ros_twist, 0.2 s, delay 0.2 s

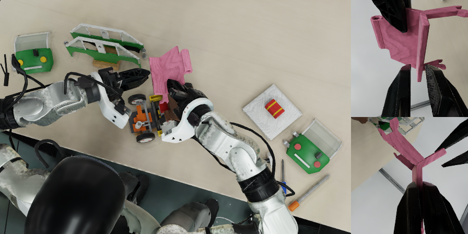R 316 -20 270, 54 73 -41, -30 63 72, 5. L 307 42 267, 68 -66 -32, -21 24 -95, 16. Camera 55 -128 928, 28 11 -95, 36 -93 0

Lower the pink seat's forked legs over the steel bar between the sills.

right_twist: {linear: {x: 0.000, y: 0.000, z: 0.000}, angular: {x: 0.00, y: 0.00, z: 0.00}}
right_gripper: {position: 0.000}
left_twist: {linear: {x: -0.015, y: 0.013, z: 0.008}, angular: {x: 0.00, y: 0.00, z: 0.00}}
left_gripper: {position: 0.016}
